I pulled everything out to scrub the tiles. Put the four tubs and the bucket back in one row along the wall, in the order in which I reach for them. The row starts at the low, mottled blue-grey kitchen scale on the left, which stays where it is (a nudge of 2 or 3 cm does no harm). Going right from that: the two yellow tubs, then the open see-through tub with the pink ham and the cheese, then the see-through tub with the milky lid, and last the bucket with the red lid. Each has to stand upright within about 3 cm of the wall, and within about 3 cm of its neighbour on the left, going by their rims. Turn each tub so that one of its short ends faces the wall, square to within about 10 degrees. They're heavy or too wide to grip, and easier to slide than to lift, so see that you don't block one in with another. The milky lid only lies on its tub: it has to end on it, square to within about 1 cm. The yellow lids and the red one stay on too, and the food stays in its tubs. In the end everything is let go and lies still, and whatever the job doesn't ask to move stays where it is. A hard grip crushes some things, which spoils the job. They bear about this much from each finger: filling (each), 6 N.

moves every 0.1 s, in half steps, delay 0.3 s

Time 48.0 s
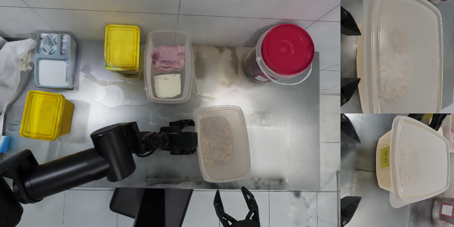C585 R559668194491563577599500511089e600561104 L531672240570571501503499400076e411597209

L504496499
L504496499
L504496499
L504496499
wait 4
R496490499498502499500 L481490499
R491480498494504500500 L463482499
R484472496490504501500 L436470502
R483468496489504499500 L422454501
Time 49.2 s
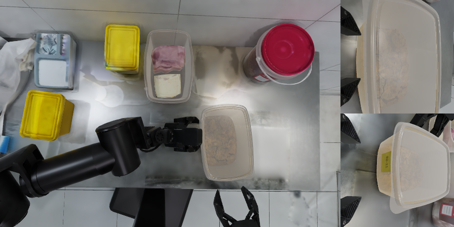C585 R559667194492563577599500510089e600561104 L534670242571570499499500400076e413597212

R483476504492504500500 L422460501500496502500
R486488510 L428474500
R495510528 L411492490499484496500
R498526542 L392502489500474492500e413434427
R497534554 L368526470498468492505e416424414
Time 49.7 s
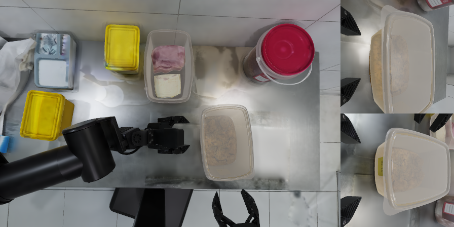C585 R556662194496569572600500506089e603558106 L520660242572570500500500400076e399588209

R496538559 L365534464498462490505
R497530554 L359546458497460495507
R500520548 L362544459497460497505
R498510540 L364540461495460497506
R499502535500504500500 L365540466498460499500e491468416
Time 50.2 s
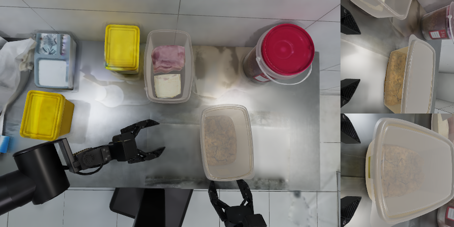C585 R555669205495570572600500506089e598567106 L495659241577559523527502404080e381573194

R496498549500506500500 L368534468498458500506e503476406
R494494566502508501500 L368530468496454501500
R494492582502508501500 L370522469496456501506
R495494586502508500500 L370518469499458502505
R495490592504506499500e461556535 L368514476499458502506e522484426
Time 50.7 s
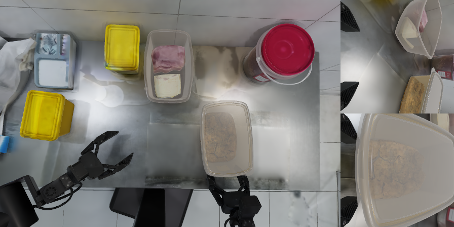C585 R555672215498570571600500503089e593575110 L464664236567554551561500420088e377563176

R494492590e461554541 L367514480499458502505e527488429
R497492592 L365512489499458502506
R499492591 L369512495499460502500
R495492592 L372512502500460502505
R490492589 L373514506500462502500e529512461
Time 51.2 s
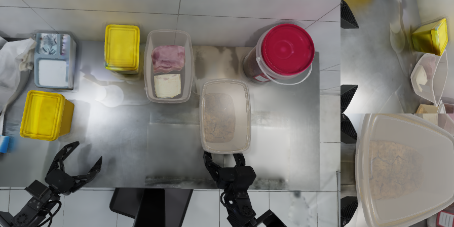C585 R553673232501571571600500499089e586587117 L435666232546554571584500446095e381560160

R492492591 L394514513500468502500e527516470
R492492591 L408512521502470501500
R494492588 L444512523500482502500
R494492588 L469510524500490502500
R495494578 L484508517
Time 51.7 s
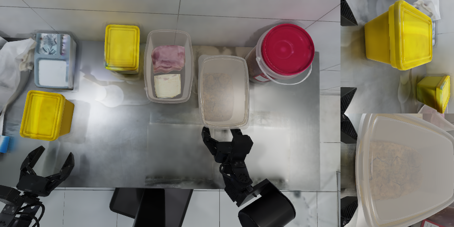C585 R552672255501570571600499499089e580597134 L402669234517553583598500480101e387561151

R497494569 L491504506
R496496549e479508538 L494502500
R496494534e484506527 L494502500
R498496517 L494502500
R500496508 L494502500
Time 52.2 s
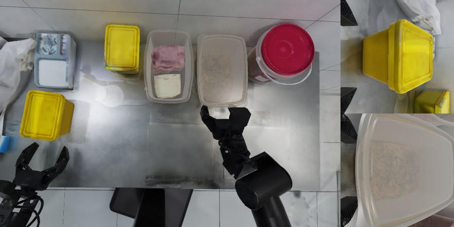C585 R551672274501570572600499499089e576601149 L397671237512553584599500486101e388564152

L496502499
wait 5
R499492482 L502506514
R500482461 L505512528
R502468434 L510512547
R500454419 L510512555
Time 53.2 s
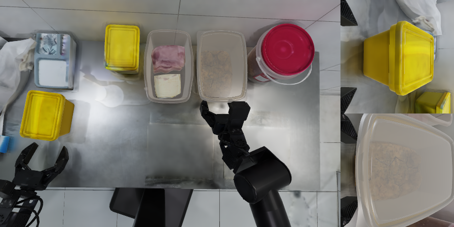C585 R551671276501569572600500499089e574602151 L396671237511553584599500487101e388564152

R500456421496504501500 L512506555
R504466427494506501500 L513500552
R506478445494504500500 L511496545
R508488459492504500500 L510494539
R505494478496504499500 L507496521502502500460e504508501
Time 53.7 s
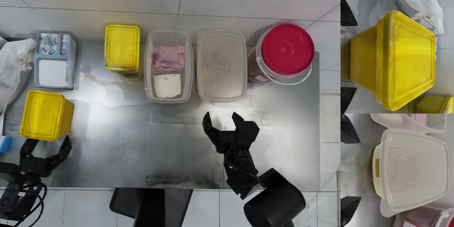C585 R551661261502570571600500497089e578599139 L397675248511554584599501487101e388568157

R504498493 L507496511501502498460e507506494
R499504496 L501498504501498498464
R499502496 L501498504502498500465
R499502496 L501494504500500500465
R499502496 L500492502
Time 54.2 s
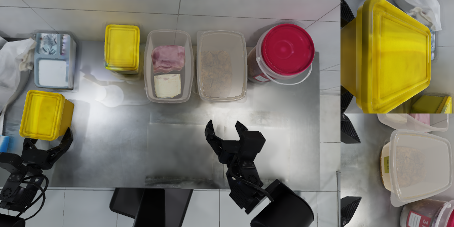C585 R552658255504573569600500494089e578598133 L398674253512553584599500486096e387569158

L514490498
L528490497502498500490
L558492493
L580494490503498497490
L598494496
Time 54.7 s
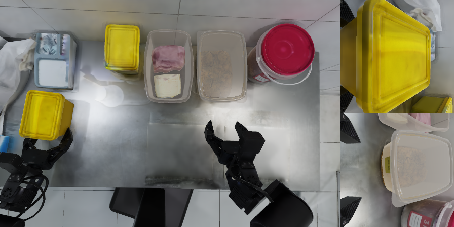C585 R552658254504573569600500494089e578598133 L398674253511554583599501487096e387568158

L607494506501498498490
L600492528501498498490e534530487
L590490543503496495490e535536493
L562488567505492497490
L549488580505492497490
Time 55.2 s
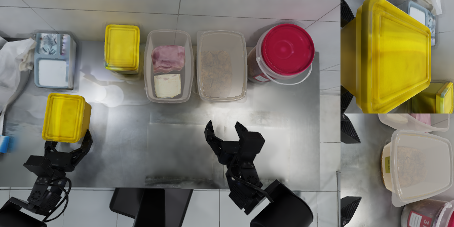C585 R552658254504573569600500494089e578598133 L418674251508555583599502489096e392572155

L533488597505492497490
L523488606503490497490
L514486612503490497490
L508486613506492499490e530550546
L505486614506494499490e534548551
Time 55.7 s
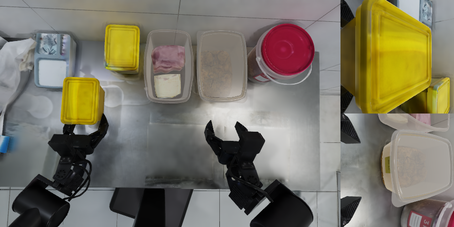C585 R552658254504573569600500494089e578598133 L429675267502555584600501497096e398581159

L507486614504494499490
L506486612
L507486608
L504488590
L505492575504502499490e524522545
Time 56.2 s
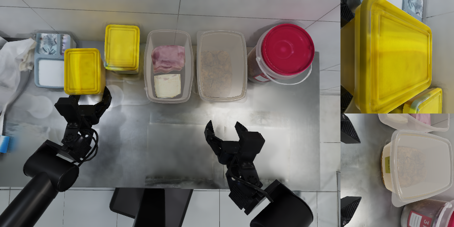C585 R552658254504573569600500494089e578598133 L431675293497555584600501503096e404592172

L506494554e523516531
L504494538
L504494522
L505494511
L505494505
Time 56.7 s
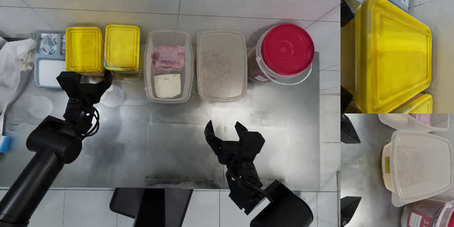C585 R552658254504573569600500494089e578598133 L431675310498554584600501502096e408597184

L505494505
L505494505
L505494505
L503494503
L503496503
L503496503
L501496504
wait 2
L500498500502502500514
L500498500502502500508
L495502497500500500507
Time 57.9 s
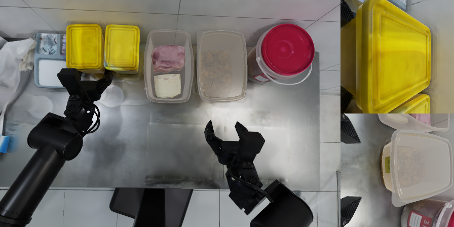C585 R552658254504573569600500494089e578598133 L432674311498554584600500502096e409598185

L497508495
L497508474
L499508455
L501502430
L500494413
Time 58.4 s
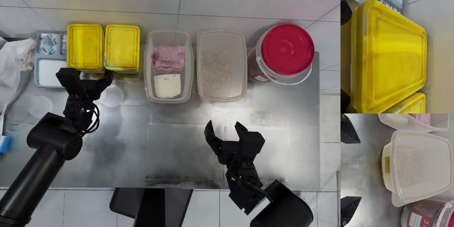C585 R552658254504573569600500494089e578598133 L432673312499552585600500501103e408597184

L499482399
L498468395
L497462402e486454413
L498462410e491452418
L497476431
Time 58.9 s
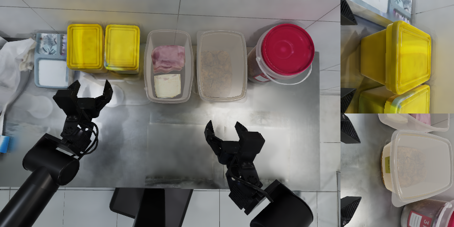C585 R552658254504573569600500494089e578598133 L432669294499552585600500501103e404592171

L496486452
L496494476
L498500490
hold
hold
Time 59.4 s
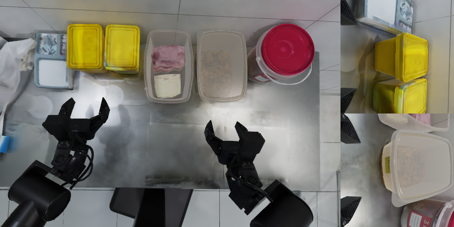C585 R552658254504573569600500494089e578598133 L433661279499552585600500501103e401583157

hold
hold
hold
hold
hold
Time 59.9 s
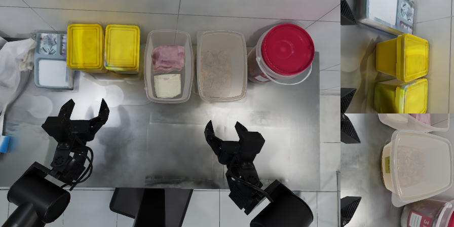C585 R552658254504573569600500494089e578598133 L432661277499553585600500501103e401583156

hold
hold
hold
hold
hold
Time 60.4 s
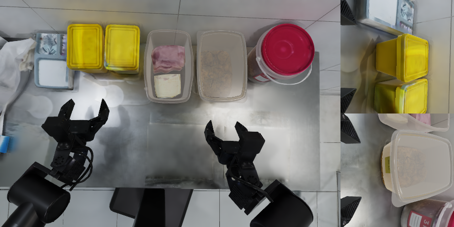C585 R552658254504573569600500494089e578598133 L432661277499553585600500501103e401583156

hold
hold
hold
hold
hold
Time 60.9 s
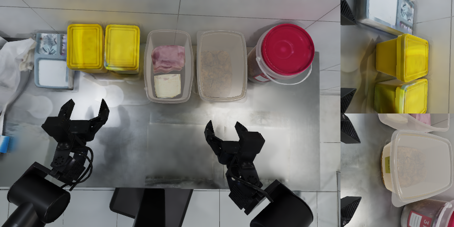C585 R552658254504573569600500494089e578598133 L432661277499553585600500501103e401583156

done
